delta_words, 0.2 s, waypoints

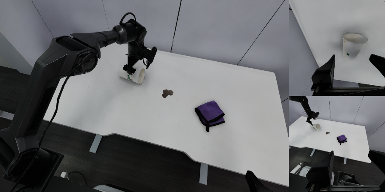R 267 343 15, 6 62 78, 100 -3 -5, 100. L -49 571 523, -8 98 19, -32 15 -94, 100. Camera 685, 0 86 51, 100 0 0

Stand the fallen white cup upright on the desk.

L down 8 near 3 tipleft 2
